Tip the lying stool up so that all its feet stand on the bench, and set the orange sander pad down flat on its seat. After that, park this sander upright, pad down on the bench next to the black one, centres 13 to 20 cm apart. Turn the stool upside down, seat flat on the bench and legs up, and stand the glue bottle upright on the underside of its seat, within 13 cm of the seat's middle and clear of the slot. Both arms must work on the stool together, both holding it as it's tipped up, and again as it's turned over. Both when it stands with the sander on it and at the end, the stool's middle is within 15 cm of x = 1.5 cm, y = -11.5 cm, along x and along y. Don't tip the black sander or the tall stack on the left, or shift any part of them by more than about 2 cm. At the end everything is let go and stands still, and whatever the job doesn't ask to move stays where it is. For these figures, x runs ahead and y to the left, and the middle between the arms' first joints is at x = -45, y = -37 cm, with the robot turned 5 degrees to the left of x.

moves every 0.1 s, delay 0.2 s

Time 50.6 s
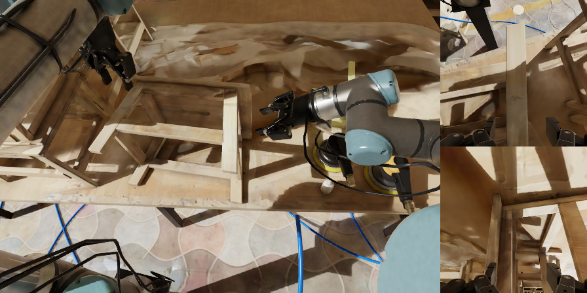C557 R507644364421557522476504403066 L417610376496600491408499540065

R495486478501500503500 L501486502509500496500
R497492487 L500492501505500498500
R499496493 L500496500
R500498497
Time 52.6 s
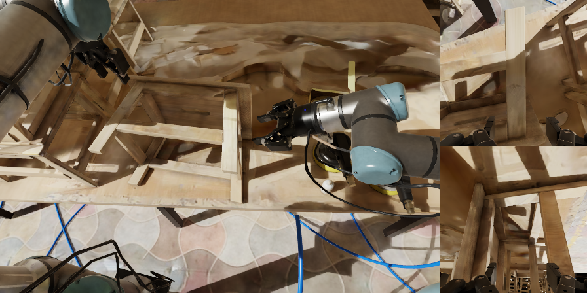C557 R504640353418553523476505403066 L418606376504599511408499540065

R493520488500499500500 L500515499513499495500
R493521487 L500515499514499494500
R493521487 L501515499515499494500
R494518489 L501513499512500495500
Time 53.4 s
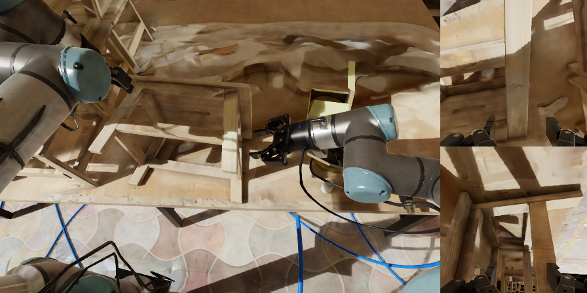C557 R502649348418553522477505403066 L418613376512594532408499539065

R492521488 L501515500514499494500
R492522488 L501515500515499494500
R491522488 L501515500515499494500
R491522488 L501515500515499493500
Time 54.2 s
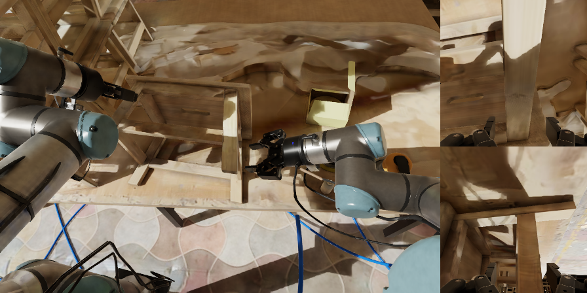C557 R498658342418553521478504402066 L418620377521582554407499538065

R486517496 L502514503510500496500
R484516499 L502514503507499497500
R481515502 L502514504504499498500
R480515503 L503515505
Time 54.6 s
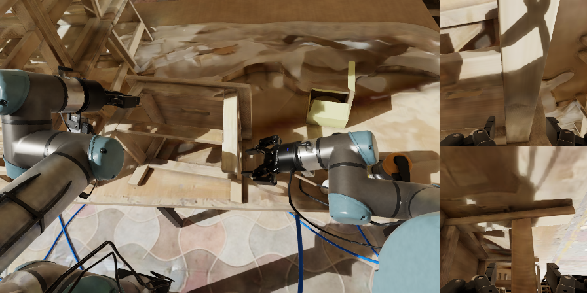C557 R495662341418553521478504402066 L418623377525574563407499538065

R480514504 L503514505
R485510503500499500460 L502511504501500500460
R490507502500499500460 L502507503501500500460
R494504501500499500460 L501504502500500500460
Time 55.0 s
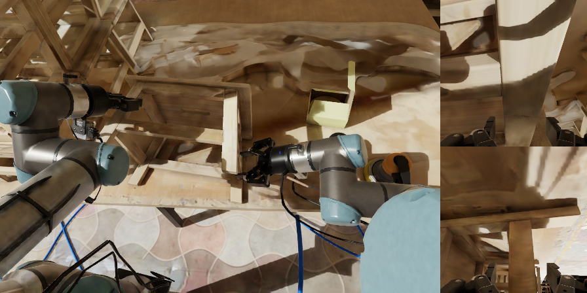C557 R491666341418553521478504402066 L419627378525572565407499537065

R497502501 L501501501
R498500501500500500460 L501500500500500500460
R499499501500500500461 L500499500500500500460
R499491500499500500465 L500492501499500500461
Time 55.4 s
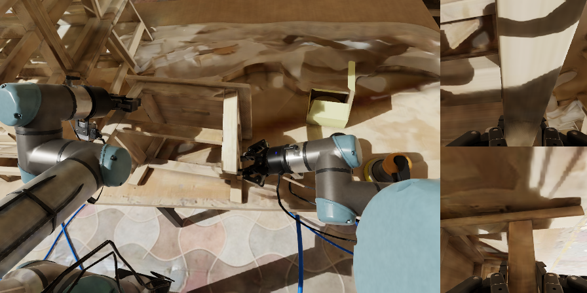C557 R489667342417553520479504402037 L419628379526572565407499537039

R499483500498500500465 L500485502498500500461
R497470497492500502465 L501477508492500502461
R495459495486500503490 L501470514486500503490
R493449492480500505490 L501466518480501504490
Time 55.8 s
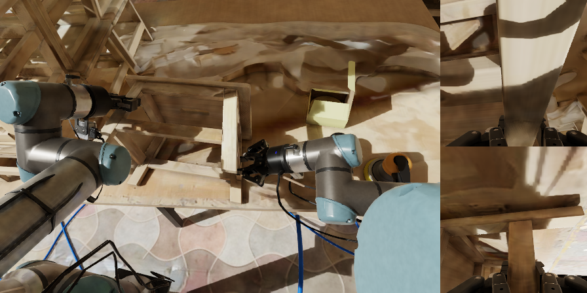C557 R489665341417553519479503402035 L419627379525573564407500537038

R492442491476500506490 L501464521476501505490
R492453491476500505490 L500476520476501505490
R492465492477500505490 L500489519478501505490
R493478493479500504490 L500501517480501504490
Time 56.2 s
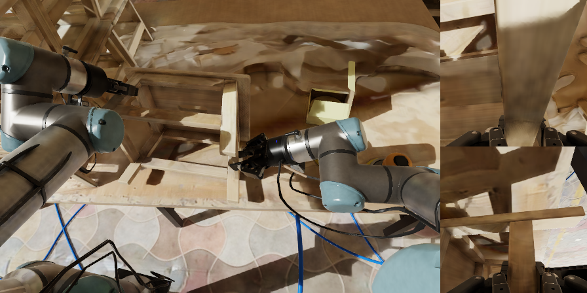C557 R488655340416553512479488403035 L419620383523582552407502537038

R493487495482500504490 L500507515482500504490
R493486496481501504490 L500509515482500504490
R493483496480501505490 L500508516480500504490
R493481497479501505490 L499507516480500504490
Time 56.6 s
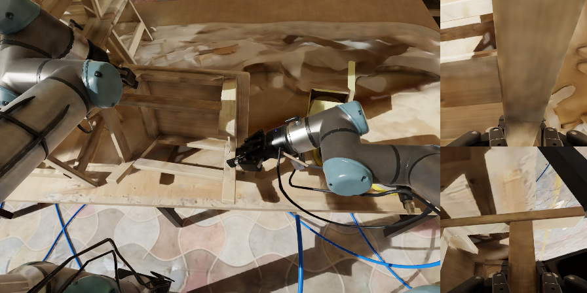C557 R486649338414551502480470407035 L419620387520591536407505537038

R493479497478501506490 L499508517478500505490
R492478498476500506490 L499510517477501505490
R493480499478500505490 L499510515478501505490
R493482500478500505490 L499512514479501505490
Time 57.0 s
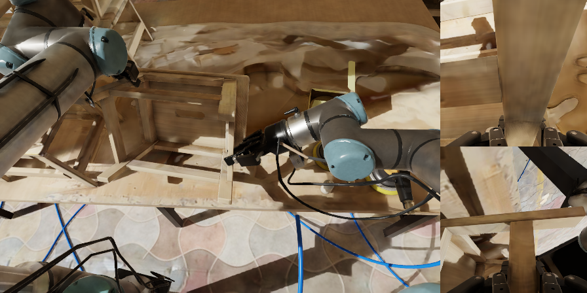C557 R485645337412547495480453414035 L419622391516597520407508536038

R493484501479500505490 L498514513479501505490
R494485501479500505490 L498515513480500505490
R494487502480500505490 L498517512480500504490
R494489503480500505490 L498518511481500504490
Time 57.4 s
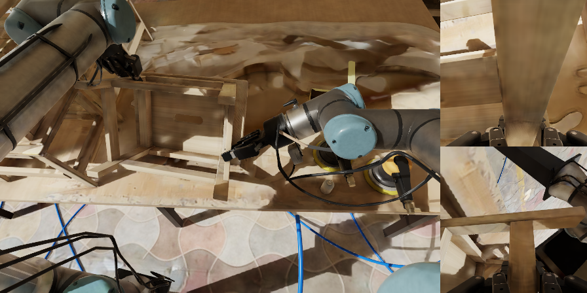C557 R483640337410541486483437424035 L419626394512599502407511535038

R495491503482500504490 L498517510482500504490
R495493504483500504490 L498518509483500504490
R495494504483500504490 L498519508484500504490
R495496505484500504490 L498520508484500504490
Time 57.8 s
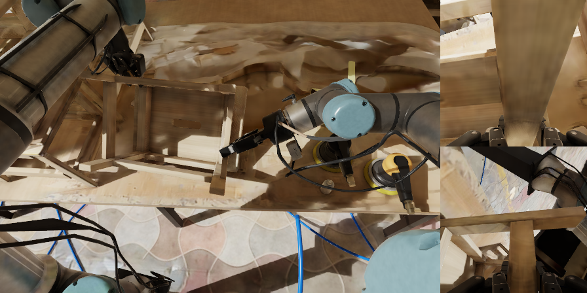C557 R482638337408535480485425435035 L418630396508599485406513533038

R495496505484500504490 L498520507485500503490
R496498505485501503490 L498521507485501503490
R496498505485500503490 L498521506486501503490
R496499506485500503490 L498522505486501503490
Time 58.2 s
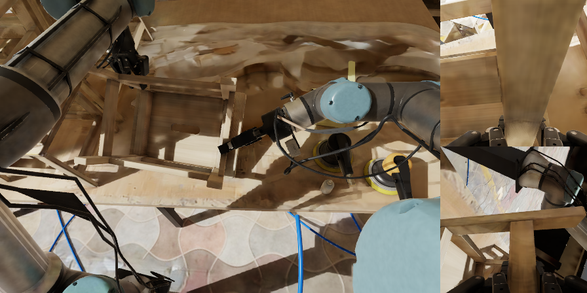C557 R481636338407529476488417446035 L417635398505596472406514531038

R496500506485500503490 L498522505486500503490
R496500506486500503490 L498520504487500503490
R496501506487501503490 L497521504487500503490
R497502507487501503490 L497521504487500503490
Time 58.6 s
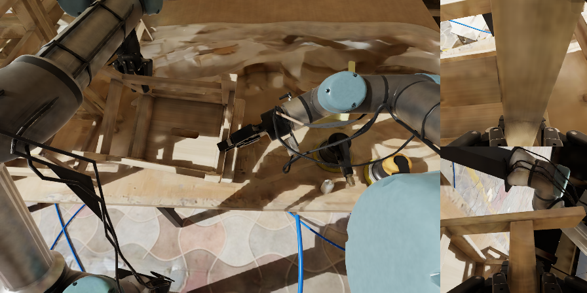C557 R481636339407524473490410457035 L417640399502592461406515530038

R497503507487500503490 L497522503487500503490
R497504507487500503490 L497522503487500503490
R497504507488500503490 L497521503488500503490
R497504507488500503490 L497521502488500503490
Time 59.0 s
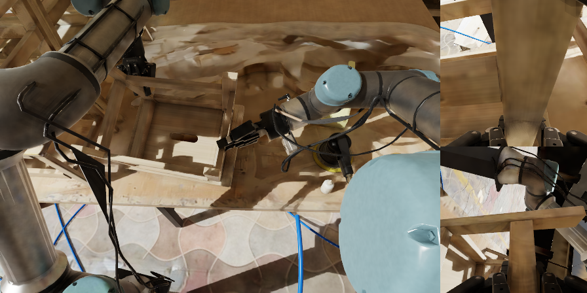C557 R480637341406518471492406467035 L416646400500587451405516528038

R497505507488500503490 L498522502488500503490
R497506507488500503490 L497523501488500503490
R497506507488500503490 L497523501488500503490
R497506507488500503490 L497523501488500503490
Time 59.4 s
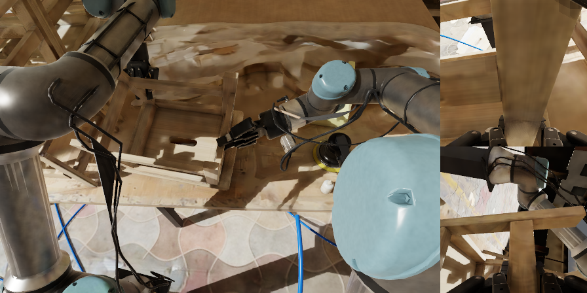C557 R480638342406513470494403477035 L416651401498581442405517527038

R497506507488500503490 L498521501489500503490
R498507506489500503490 L498521500490500503490
R498508506489500503490 L498522500490500503490
R498509506490500502490 L498523499490500502490
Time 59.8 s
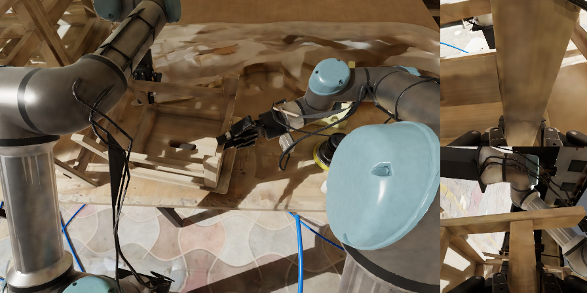C557 R479639344405507469497401486035 L415657401496575434405517525038

R498510506490500502490 L498523499490500502490
R498510505491500502490 L498522499491500502490
R498513504493500502490 L499522499493500502490
R499517503495500501490 L499522499495500501490
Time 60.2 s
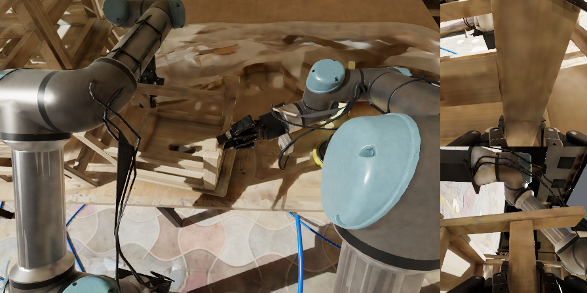C557 R479641345405503469499400495035 L415662401495569428404517524038

R499515502497500501490 L500517500
R499511501 L500512500
R499507500 L500507500
R499504500500500500531 L500503500500500500527
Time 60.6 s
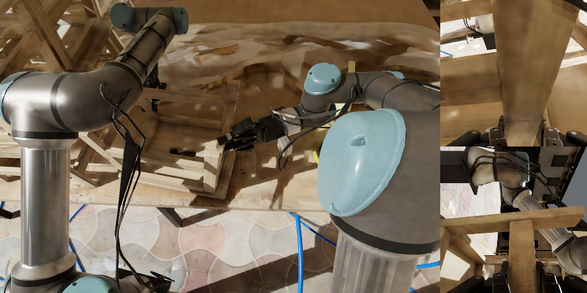C557 R479644346405500469500400499035 L414667401494566425404517523038

R499502500500500500531 L500502500500500500527
R499502500500500500531 L500501500500500500527
R499501500499500500531 L500500500500500500527
R504499502499500500526 L501496504500500500526
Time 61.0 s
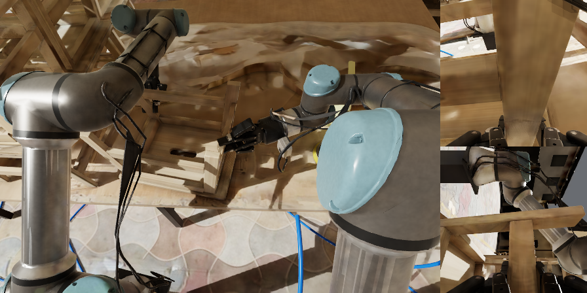C557 R479645346405500469500400500037 L414669401494566425404517523039

R509497503499500500511 L501493508500500500510
R513496505 L501490511
R516495505 L501490512
R514496505 L501491511
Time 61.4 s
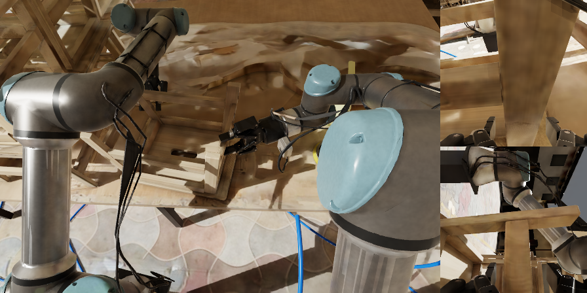C557 R480645346405500469500400500066 L414668401494566425404517523065

R525487508 L502481519501500500500
R536477512 L502471527
R532479511 L502473524
R525483508 L501480518
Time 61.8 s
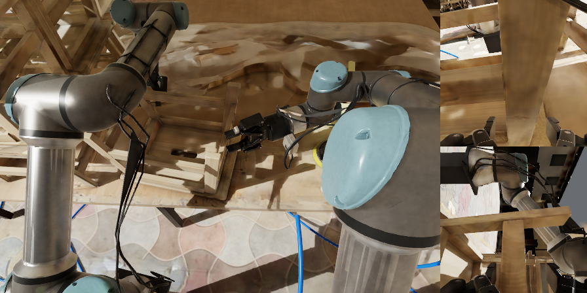C557 R484644348405500469500400500066 L415665405494566425404517523065

R515489505 L501488510
R507494502 L500494505
R503497501 L500498502
R501498501
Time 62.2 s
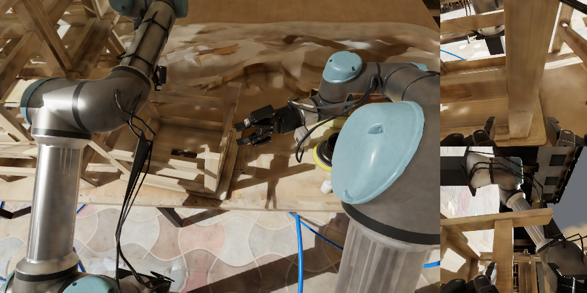C557 R490639350405500469500400500066 L415659410494566426404517523065

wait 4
R500500497501498500500
R501502490502496499500
R501505479505491498500
R502509465508486496500
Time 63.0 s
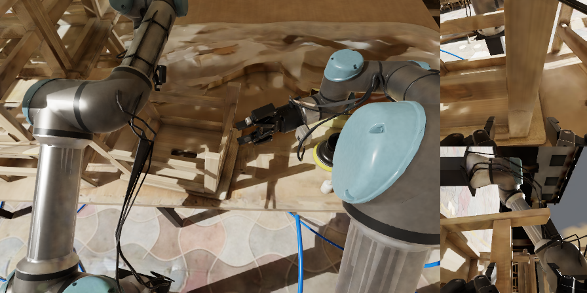C557 R491639350405500469500400500066 L415659410494566426404517523065

R504515451512480494500
R509522440515475491500
R515530432518470488500
R523539429521466484500
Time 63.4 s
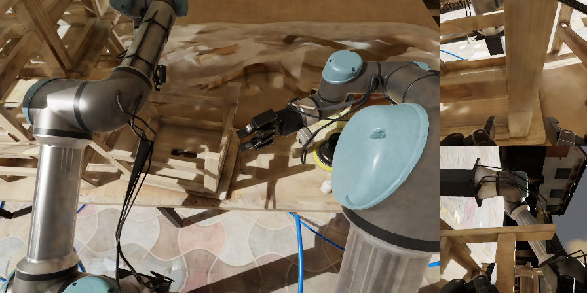C557 R492641343409504459498400494066 L415659410494566425404517523065

R533547430524464480500
R542555435527462476500
R552560445529462472500
R561562458531463468500
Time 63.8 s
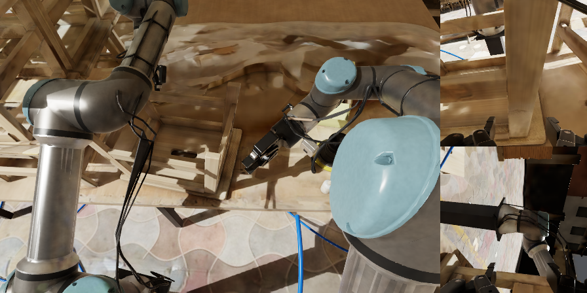C557 R497649326425523438490404476066 L415659410494566425404517523065

R569561473533465465500
R574557489534468462500
R577549504536471461500
R577538517537475460500
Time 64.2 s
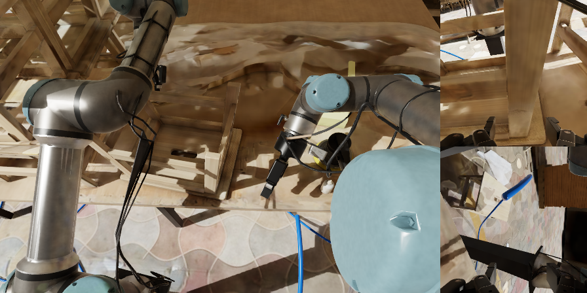C557 R510664314456556429479417448066 L415659410494566425404517523065

R575525528537479460500
R571512535537483461500
R566500538536487464500
R559490538534490467500
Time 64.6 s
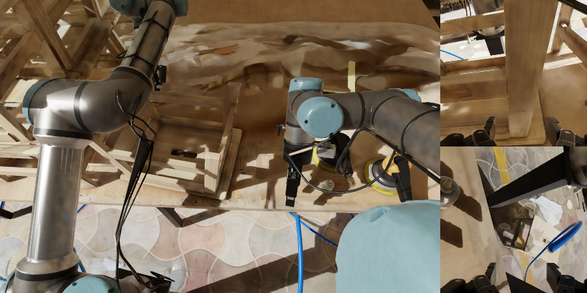C557 R529674317495583445471446421066 L415659410494566425404517523065

R550484535530493471500
R541480530526495475500
R532481524521497480500
R523484517516498486500
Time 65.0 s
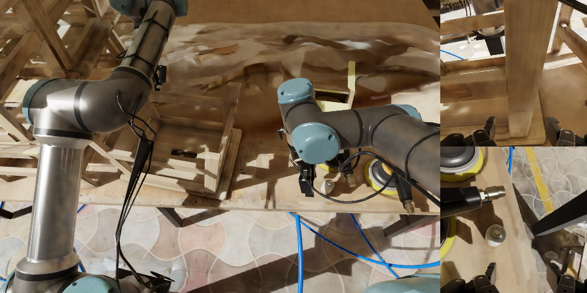C557 R544673326524593471469479407066 L415659410494566425404517523065

R514489510510499491500
R508494505506499495500
R503497502503499498500
hold
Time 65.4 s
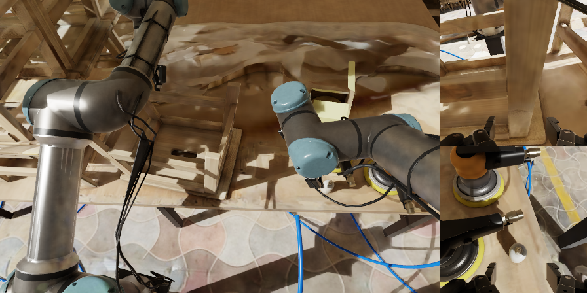C557 R550669331537592485469497405066 L415659410494566425404517523065

hold
hold
hold
hold
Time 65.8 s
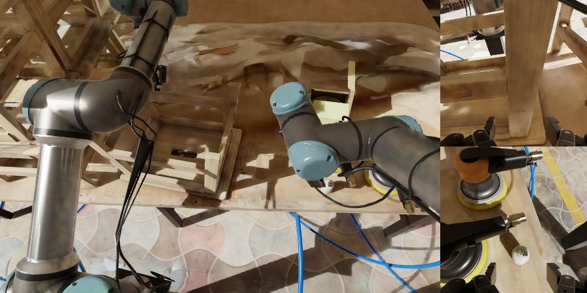C557 R551668331539591487470500405066 L415659410494566425404517523065

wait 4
R503506499
R505511498
R508516497
R510520496
R510522496
R509519496
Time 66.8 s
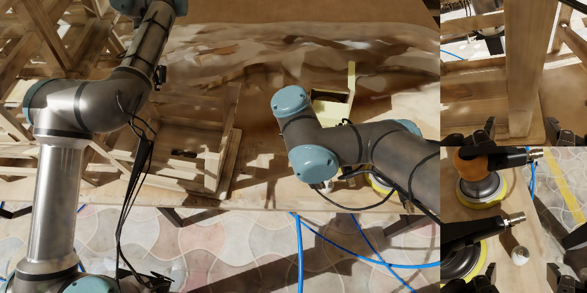C557 R552670331538592488470500405066 L415659410494566425404517523065

R509520496
R510520496
R510521496
R511522496
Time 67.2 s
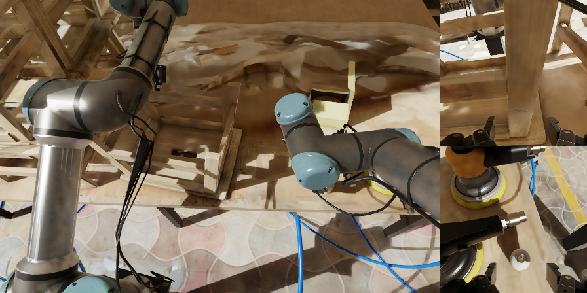C557 R554675330538592488470500405066 L415659410494566425404517523065

R511523496
R509520497
R507515498500501500460
R505509499500501500460
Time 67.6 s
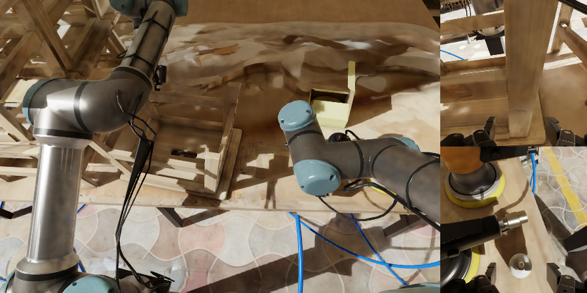C557 R556680329538592488470500405066 L415659410494566425404517523065

R503505499500501500460
R502503500
R502502500500500499460
R501502500500500499462
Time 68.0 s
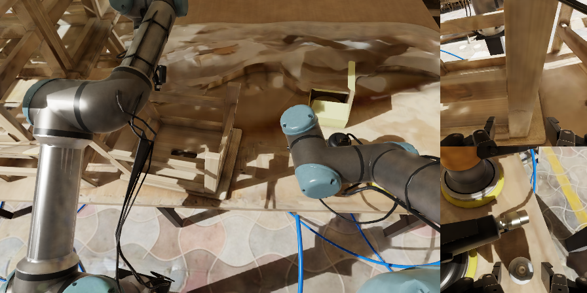C557 R557682328538592488470500405046 L415659410494566425404517523065

R496494502500500499470 L500493503503500500500
R491487503499500500470 L501486505505500500500
R476475508499499500471 L501469507510500500500
R463463514 L501455507513499500500
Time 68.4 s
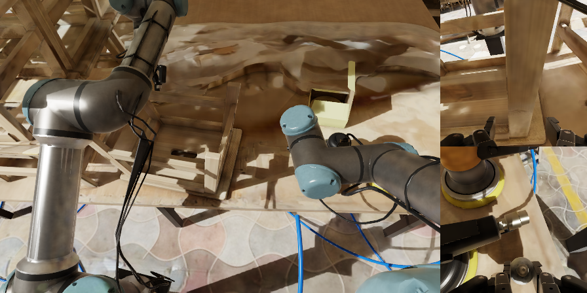C557 R557682329539591488470500405030 L415658410494567426404517523065

R449454518500497500490 L501442506517499499500
R440448521500497500490 L500433505520498499500
R433445523500496500490 L500427504522498499500
R448457518500497500490 L500443502517499499500
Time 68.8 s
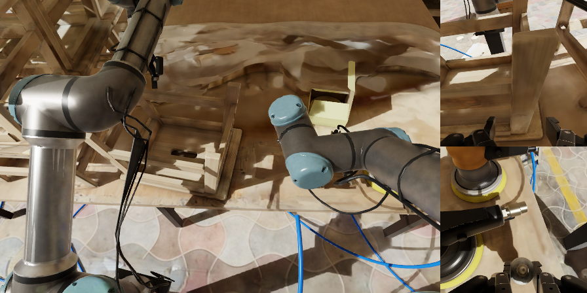C557 R549675331539591488471500404030 L415649412495574433404515524065

R446457519500496500490 L500441502517499499500
R443458519500496500490 L500439501518499499500
R437454522500496500490 L500433500520498499500
R431451524500496500490 L496430492521498499500
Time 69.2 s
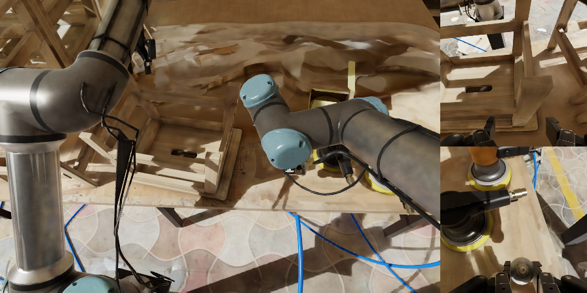C557 R535663336539591489474500403030 L415633412496584445404512525065

R428449525500495500490 L492429485522498499500
R445461519500496500490 L492446485517498500500
R444461519500496500490 L488449477517498500500
R442460519500496500490 L484451471518498500500
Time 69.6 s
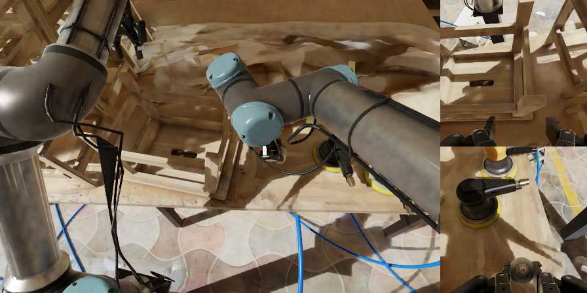C557 R519652342540591491478500402030 L415617411498592460404509525065

R436456522500496500490 L479450463520498499500
R431452524500496500490 L476448457522498499500
R429451524500496500490 L474449453522498499500
R428451524500496500490 L473450450522498499500
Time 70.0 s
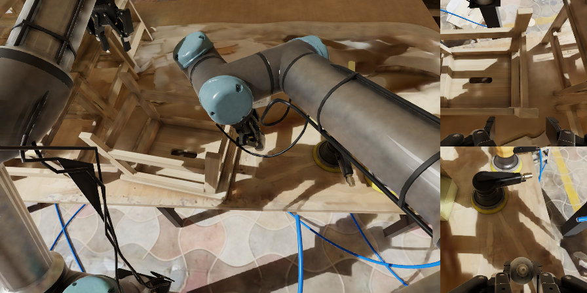C557 R505642347540591493482500402030 L411605405499597475403505525065

R433455522500496500490 L475454453519498499500
R439459521500497500490 L477458456516499500500
R456470515 L483470468511499500500
R471481510 L489481479507500500500
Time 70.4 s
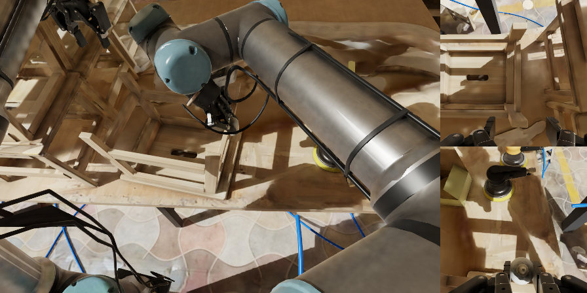C557 R488630353540591494485500401030 L405592393500600492403502524065

R484490505 L494490489504500500500
R492496502 L497495495
R496499501 L498498498
hold
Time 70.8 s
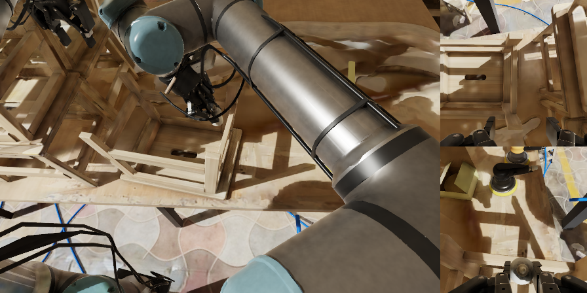C557 R480624356540591495487500401030 L402586387500600500403500524065

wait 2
R498508503499499500490
R491528508499495500490
R482555514499489500490
R473585518500484500490
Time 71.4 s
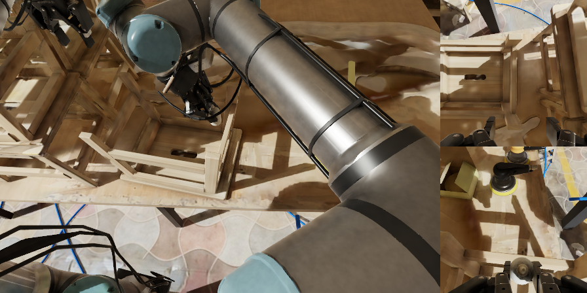C557 R479624356540591495487500401029 L402586387500600500403500524065

R468610518500479500490
R467624514500476500490
R475599509500481500490
R478596504500481499490
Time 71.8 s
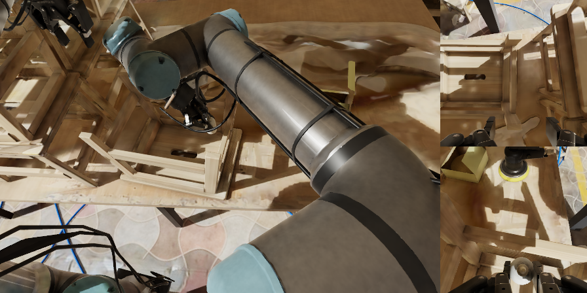C557 R473641360540592499498500400029 L401586387500600500403500524065

R483586500500483499490
R487571498500486499490
R491551497500490499490
R495531498500494500490
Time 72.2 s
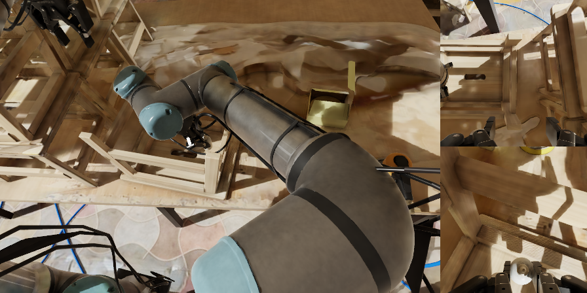C557 R467665362540591506515500401029 L401586387500600500403500524065

R498517499500497500490
R499509499
R500505500
R500503499
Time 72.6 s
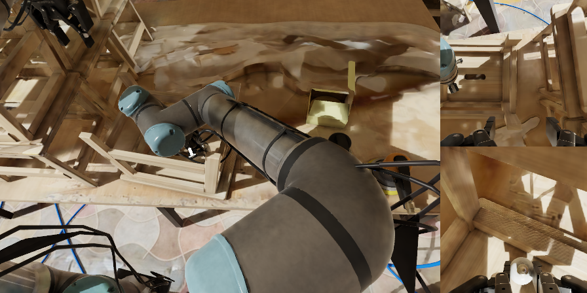C557 R465675362540591508521500402029 L401586387500600500403500524065

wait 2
R501505500
R501508500
R501510500
R501512500
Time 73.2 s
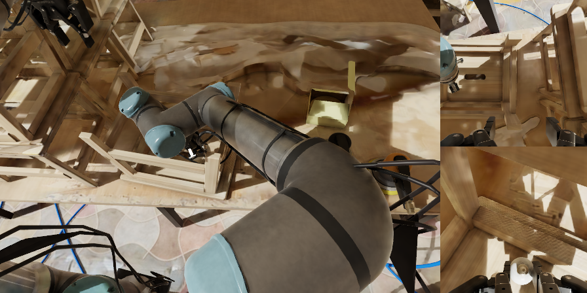C557 R465676361540591509521500402029 L401586387500600500403500524065

R501509500
R501507500
R501504500500500500525
R501502500500500500525
